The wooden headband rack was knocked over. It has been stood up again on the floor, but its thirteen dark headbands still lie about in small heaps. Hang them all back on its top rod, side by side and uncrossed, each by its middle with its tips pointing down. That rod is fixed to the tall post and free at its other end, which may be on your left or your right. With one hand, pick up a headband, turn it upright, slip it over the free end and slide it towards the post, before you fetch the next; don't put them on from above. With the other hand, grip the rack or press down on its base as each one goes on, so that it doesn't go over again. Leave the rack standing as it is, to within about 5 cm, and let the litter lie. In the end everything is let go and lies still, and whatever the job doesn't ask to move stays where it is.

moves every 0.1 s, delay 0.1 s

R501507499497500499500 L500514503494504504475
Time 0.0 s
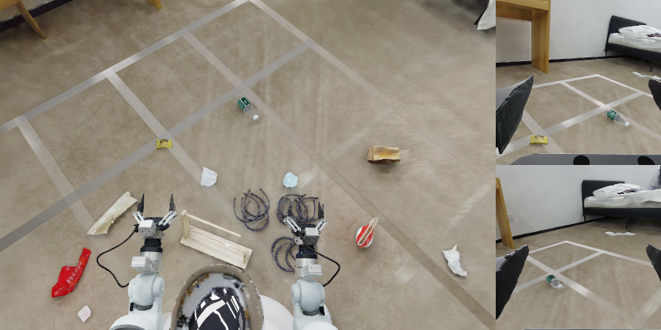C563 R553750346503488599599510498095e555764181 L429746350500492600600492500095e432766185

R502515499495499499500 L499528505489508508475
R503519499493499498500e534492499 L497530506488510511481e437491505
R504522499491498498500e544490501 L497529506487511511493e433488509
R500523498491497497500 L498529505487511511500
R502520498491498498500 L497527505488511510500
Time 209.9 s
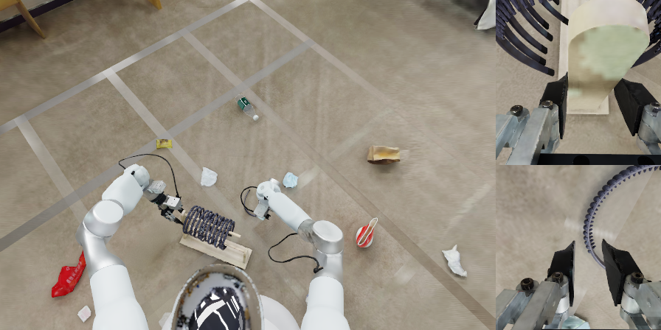C563 R533869376507599513415499553023e567745304 L440838352555576465463484408038e398721310

R502511501
R501512500
R502510499
R501508500
R501508500
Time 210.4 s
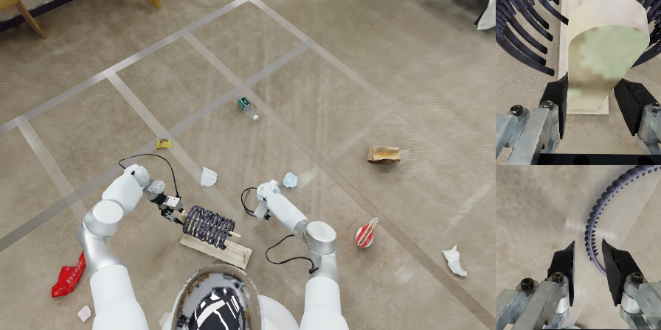C563 R533873377507599513415499553023e563747304 L440838352555576465463484408038e398721310

R501509499
R501508499
R501505499
hold
hold
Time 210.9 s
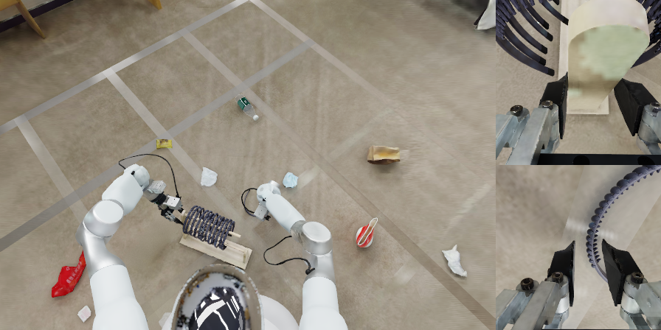C563 R534876378507599513415499553023e560748304 L440838352555576465463484408038e398721310

hold
hold
R499501499500500500478
R500500499500500500478
R500500500500500500486
hold
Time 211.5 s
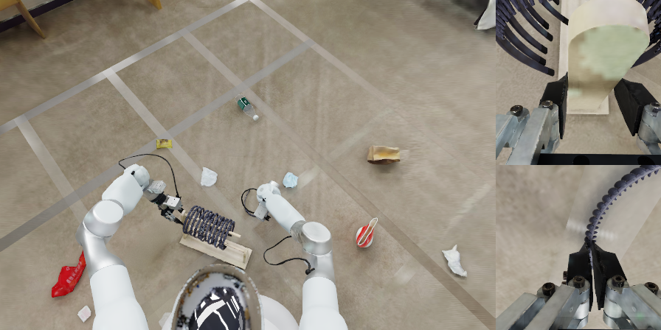C563 R534876377507599512415499553004e560748304 L440838352555576465463484408038e398721310

hold
hold
R500487500
R500475500
R496467499502506506498
R492467496503512512498
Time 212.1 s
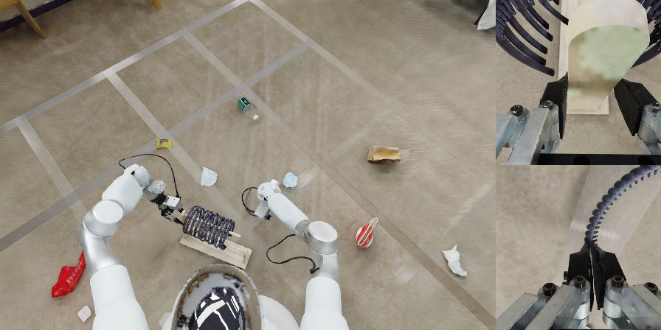C563 R534870377507599513416499555003e567746303 L440838352555576465463484408038e398721310

R493468489503515514498
R491468486502515514498
R487468482501513515498
R487467482501513515498
R493479489500508508498
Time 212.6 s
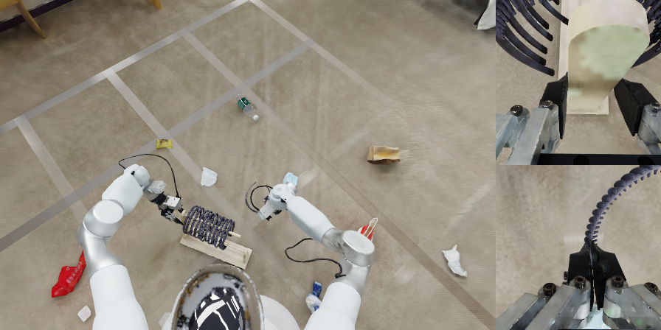C563 R531855371488598518437478574003e588743295 L440838352555576465463484408038e398721310

R495492495500502503498
R496498499
R498499499
hold
hold
